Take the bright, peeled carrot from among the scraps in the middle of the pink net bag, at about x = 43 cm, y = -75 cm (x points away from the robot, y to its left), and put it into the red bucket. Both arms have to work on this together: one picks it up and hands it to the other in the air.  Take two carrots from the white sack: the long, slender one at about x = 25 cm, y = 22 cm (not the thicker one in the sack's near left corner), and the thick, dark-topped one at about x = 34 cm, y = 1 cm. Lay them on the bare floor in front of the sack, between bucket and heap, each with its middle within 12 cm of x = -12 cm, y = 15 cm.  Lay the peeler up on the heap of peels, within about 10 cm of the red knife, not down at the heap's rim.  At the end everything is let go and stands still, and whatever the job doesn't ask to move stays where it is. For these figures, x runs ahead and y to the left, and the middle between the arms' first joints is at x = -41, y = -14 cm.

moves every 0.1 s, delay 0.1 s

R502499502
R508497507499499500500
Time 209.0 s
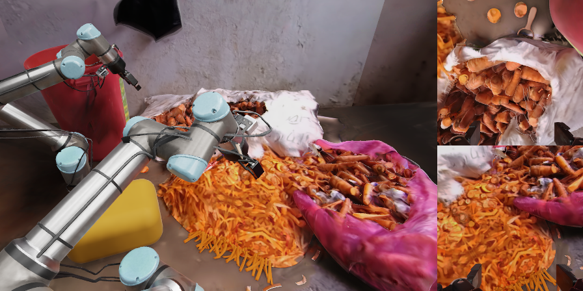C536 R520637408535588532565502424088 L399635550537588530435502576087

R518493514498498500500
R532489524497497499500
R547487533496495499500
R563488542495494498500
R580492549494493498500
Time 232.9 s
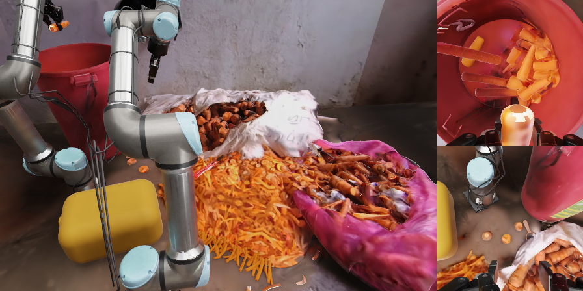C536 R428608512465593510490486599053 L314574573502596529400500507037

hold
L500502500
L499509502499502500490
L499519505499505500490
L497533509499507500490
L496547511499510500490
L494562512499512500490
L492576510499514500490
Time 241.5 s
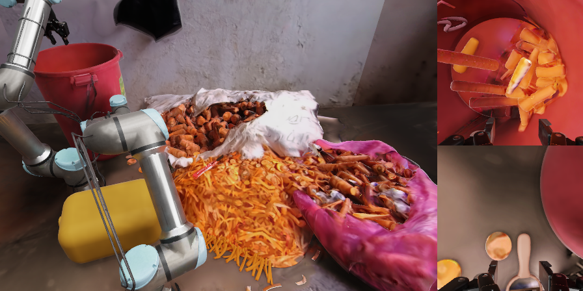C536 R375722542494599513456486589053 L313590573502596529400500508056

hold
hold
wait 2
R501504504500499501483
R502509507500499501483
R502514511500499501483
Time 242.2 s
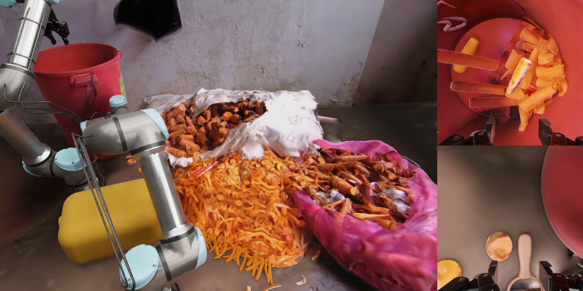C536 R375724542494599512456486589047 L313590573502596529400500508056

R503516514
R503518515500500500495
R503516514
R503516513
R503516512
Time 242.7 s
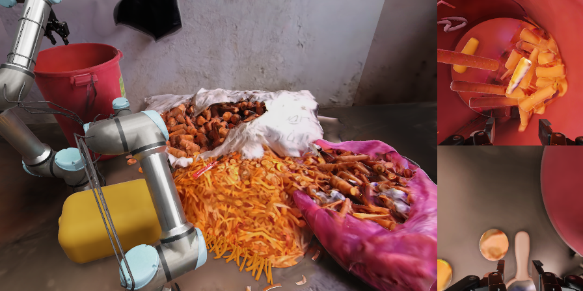C536 R376728546494599512456487589036 L313590573502596529400500508056

R503515512
R503515511
R503514511
R502512510
R502511509
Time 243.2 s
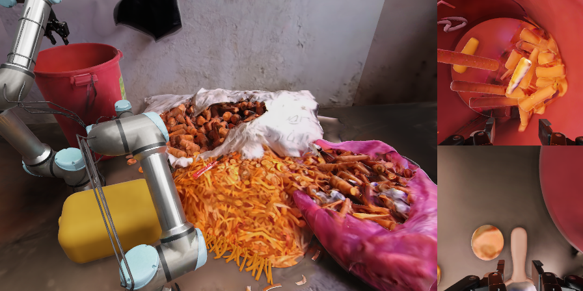C536 R377733549494599512456487589036 L313590573502596529400500508056

R502510507
R502509506
R501508505
R501508504
R501507503
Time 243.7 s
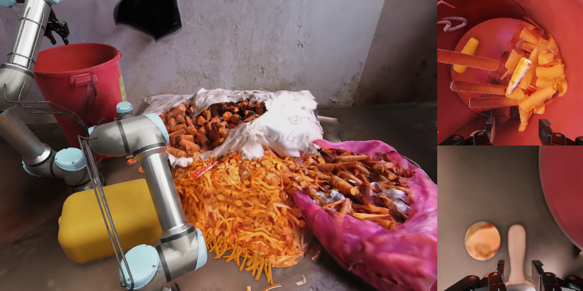C536 R377736550494599512456487589036 L313590573502596529400500508056

R501506503
R501506503
R501505503
R501505503
R501504503
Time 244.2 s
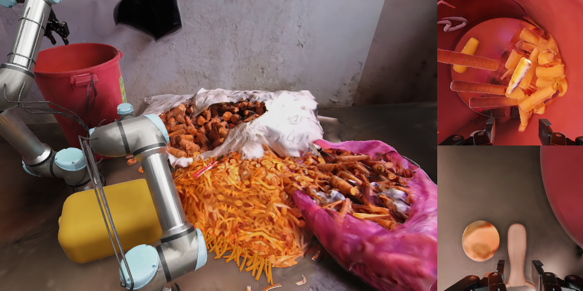C536 R377738551494599512456487589036 L313590573502596529400500508056

R501503502
R500503502
R500503502
R500503501
R500503501
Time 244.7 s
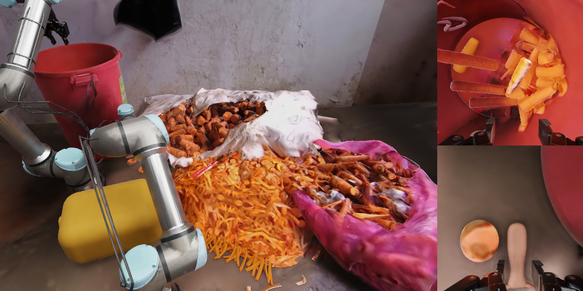C536 R377739551494599512456487589036 L313590573502596529400500508056

R500503501
R500504501
R500504501
R501505500
R501504500
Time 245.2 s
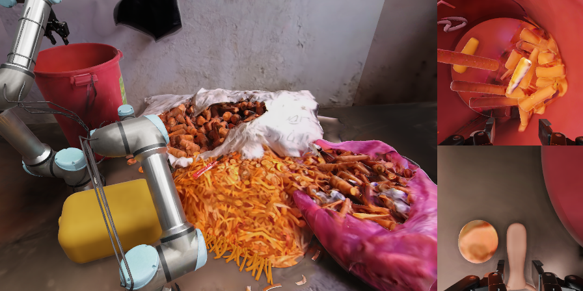C536 R377741551494599512456486589036 L313590573502596529400500508056

R501502500
hold
hold
hold
R500500500500500500464
R500500500500500500464
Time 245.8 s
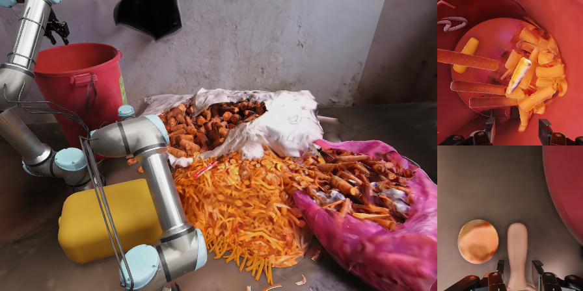C536 R377741551494599512456486589036 L313590573502596529400500508056

R500500500500500500464
hold
R500500500500500500477
R500499500500500500481
R497495498500500500481
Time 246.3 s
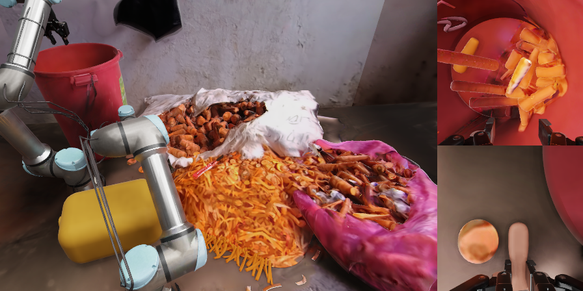C536 R377741551494599512456486589020 L313590573502596529400500508056

R495491495500500500481
R493487492
R490482490
R489479489
R489479490
R491478490
R493477490
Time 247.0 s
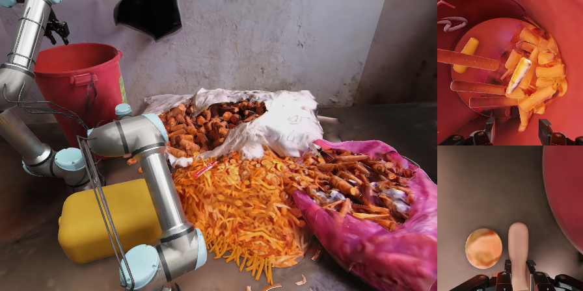C536 R375737548494599512456487589020 L313590573502596529400500508056

R495476490
R495475490
R496474490
R496478492
R497483494
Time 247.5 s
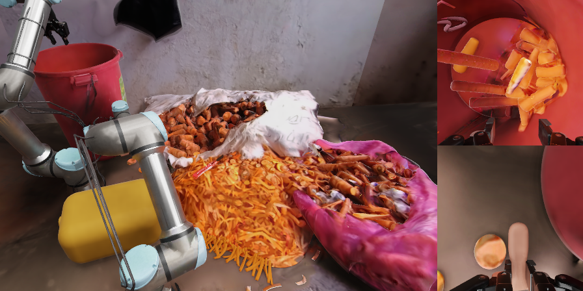C536 R373730545494599512456487589020 L313590573502596529400500508056

R498488497
R499492498
R499495499
R499496500
R499496500
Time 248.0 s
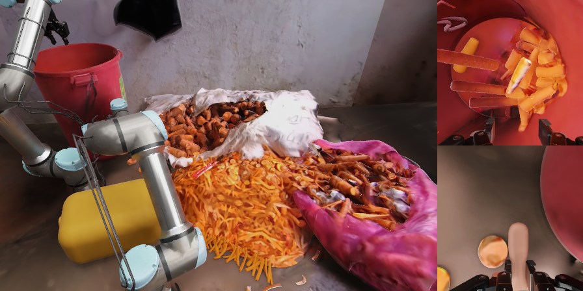C536 R373728544494599512456487589020 L313590573502596529400500508056

R499497500
R499497500
hold
hold
hold
hold
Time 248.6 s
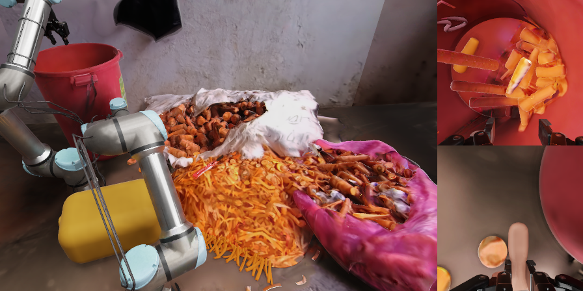C536 R373727544494599512456486589020 L313590573502596529400500508056

hold
R503495494500502500490
R508482478498508500490
R516465455497516500490
R525450432495524499490
R533443416494529499490
R536445412494530498490
R532456424495525498490
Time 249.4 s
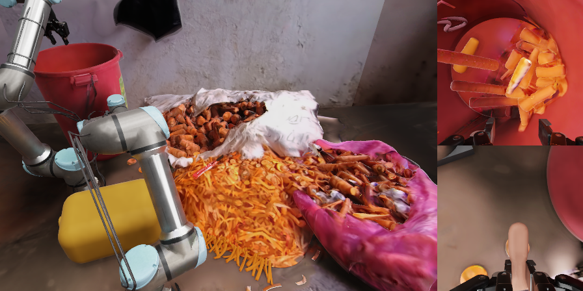C536 R379714527497600509475490596020 L313590573502596529400500508056

R523471446497518498490
R514484467498511499490
R508493482499506499490
R504497491
R502499496
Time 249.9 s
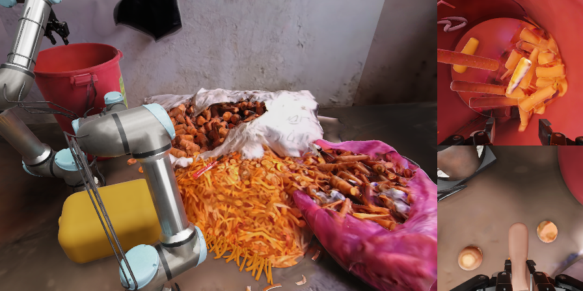C536 R385707514499600507490493599020 L313590573502596529400500508056

R501500498
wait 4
R502500501500501500490
R509499501500505500490
R521498502500510501490
R535497502500518501490
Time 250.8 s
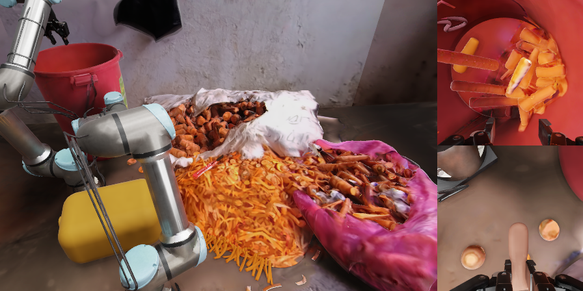C536 R386707514500600507492493599020 L313590573502596529400500508056

R550495502500525501490
R564493502499533501490
R577492500499540501490
R588491497499546500490
R597491493499551500490
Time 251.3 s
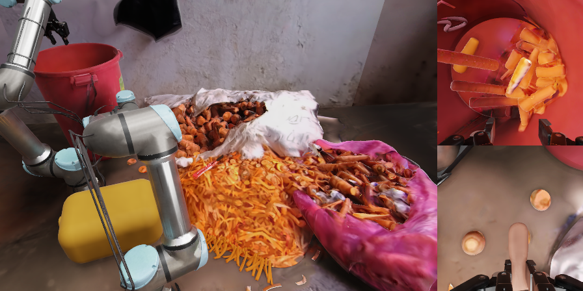C536 R406705515501600506528494596020 L313590573502596529400500508056

R604490489499556500490
R609490483499559500490
R613490478499562500490
R614490472500563500490
R613490466500564500490
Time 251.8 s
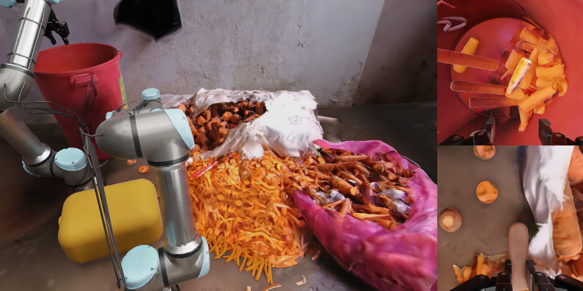C536 R435702511504600503574495567020 L313590573502596529400500508056

R610491462500564500490
R605491458500563499490
R599492455500561499490
R591493453500558499490
R583493453500554499490
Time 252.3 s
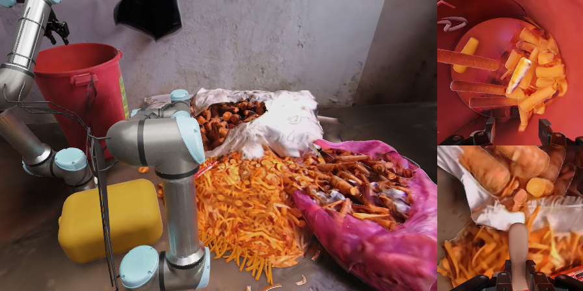C536 R470699498506600500600494502020 L313590573502596529400500508056

R574494454500549499490
R564495458500544499490
R553496463500537499490
R542497469500530499490
R530498477500522499490
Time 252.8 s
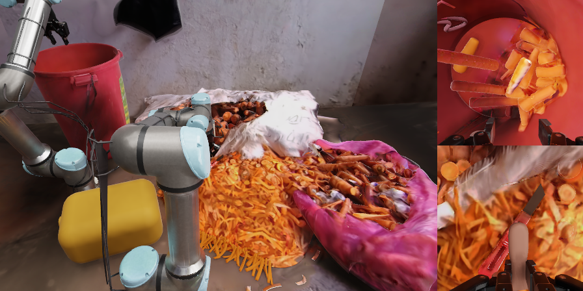C536 R487698487506600497592493462020 L313590573502596529400500508056

R519499485500514500490
R511499491500508500490
R506499496500504500490
R503499498
hold
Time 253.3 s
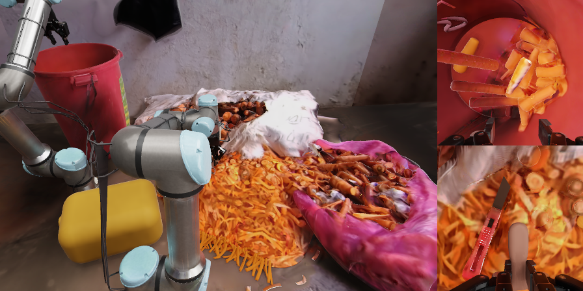C536 R492698483506600497587493452020 L313590573502596529400500508056

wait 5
R501512502
R504534504
R505546504
R504543503
R503532501
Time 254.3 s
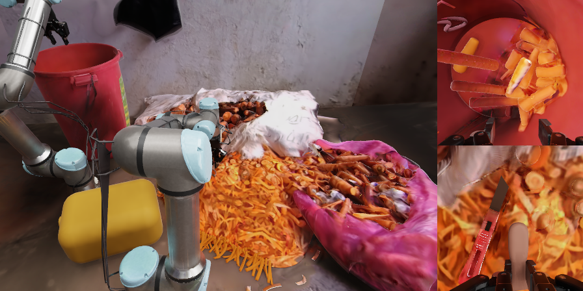C536 R493705484506600497587493451020 L313590573502596529400500508056

R502519500
R501511500
R500506500
R500504500
R500503499
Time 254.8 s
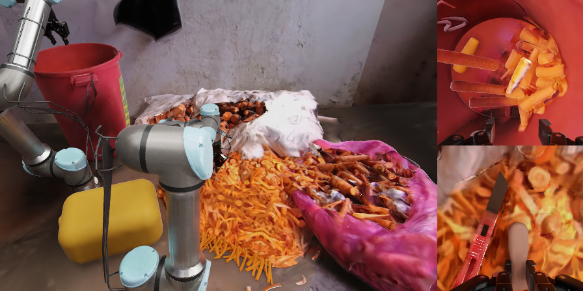C536 R493709484506600497587493451020 L313590573502596529400500508056

hold
hold
hold
hold
R500499500500500500540
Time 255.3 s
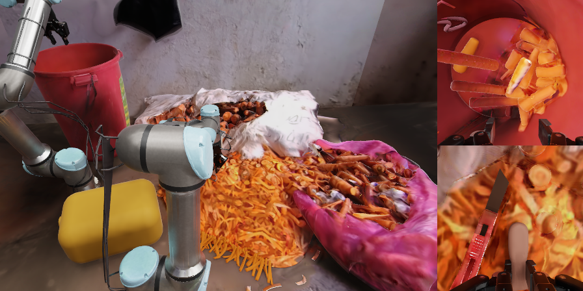C536 R493709484506600497587493451020 L313590573502596529400500508056

R500499500500500500540
R500499500500500500540
R500498500500500500540
R500498501500500500535
R500498501500500500520
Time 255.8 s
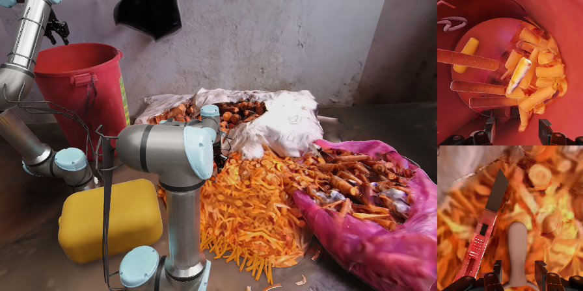C536 R493709484506600496587493451058 L313590573502596529400500508056

R500498501500500500505
hold
hold
hold
hold
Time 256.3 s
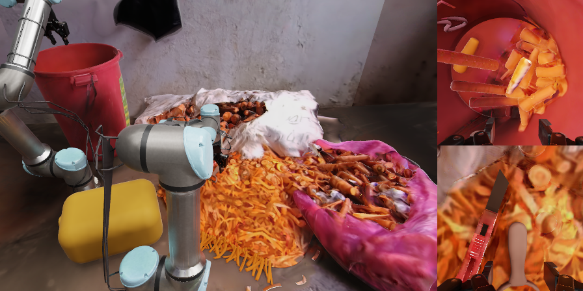C536 R493708484506600496587493451063 L313590573502596529400500508056

hold
R500497506
R501486521501498497500
R501471543501496495500
R501454566500493491500
R498438585500491489500
R495426596501490487500
R491420597501489486500
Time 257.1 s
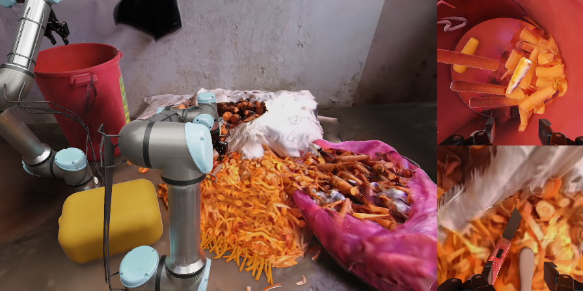C536 R493696501514599498589487456063 L313590573502596529400500508056

R489421590501490487500
R487429577501491488500
R489445557501493491500
R492464537500495494500
R495480521500497496500
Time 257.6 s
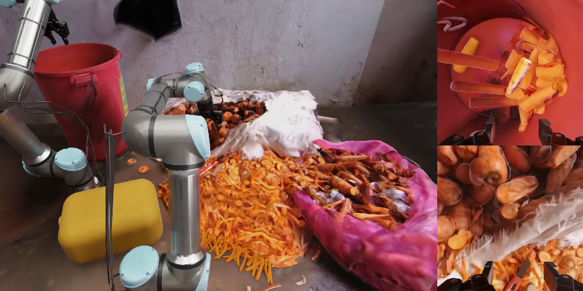C536 R490675525526597501590477464063 L313590573502596529400500508056

R497491511
R498497506
R499500503
R499501502
R500502501
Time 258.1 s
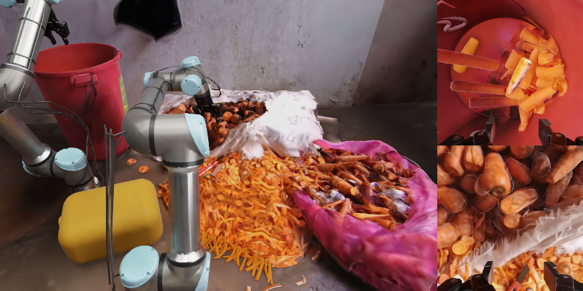C536 R489672527527596502590475466063 L313590573502596529400500508056

R500502500
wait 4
R501502506
R505505525500498497500
R510512550500496494500
R515519576500493490500
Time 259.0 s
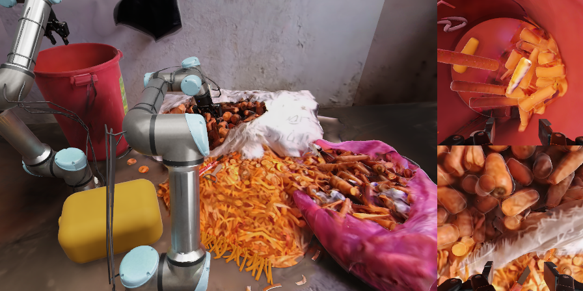C536 R490673531529596501590474466063 L313590573502596529400500508056

R518529596500492487500
R520538605500491485500
R519544603499491484500
R517545590499492485500
R513538568499493488500
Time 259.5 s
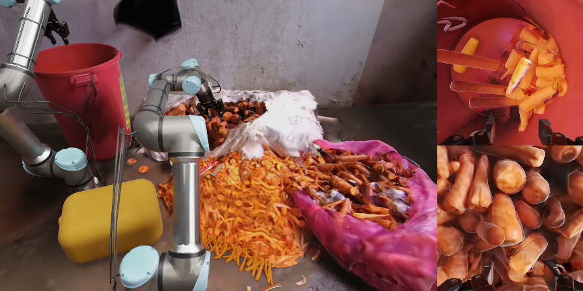C536 R496685562543590504588459475063 L313590573502596529400500508056

R508527544500495492500
R505516525500497495500
R502508513
R501503507
R500501504
